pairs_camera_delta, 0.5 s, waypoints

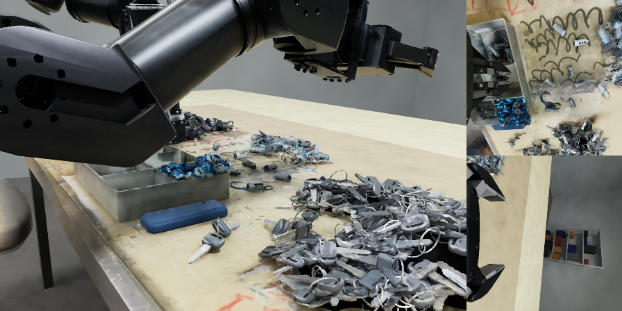R 247 -128 629, 73 12 67, 65 16 -74, 107. L -102 -36 733, 18 98 -2, 41 -10 -91, 12. Camera 226, 1 -97 -25

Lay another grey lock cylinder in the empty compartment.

L: position x=-4 y=+12 z=-32 rotation rx=-3.9 ry=-3.8 rz=-1.4 grip=-12
